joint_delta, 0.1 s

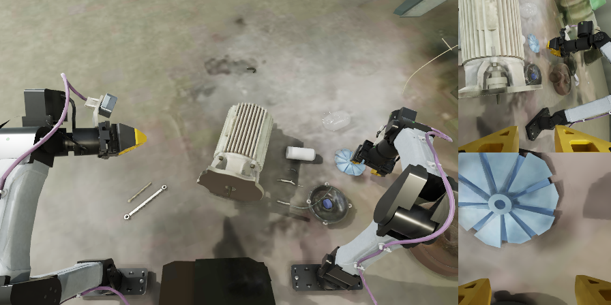R joints -27 107 80 -58 -1 7, 324 -474 88, 9 -2 -100, -56 -83 -3, 50. L joints 2 78 85 -67 61 -12, 282 174 349, 27 -87 -42, -23 -48 85, 19. Camera -26 -16 886, 45 -2 -89, -2 -100 1

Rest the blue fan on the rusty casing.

R524507526497522538501 L500500500500500500501
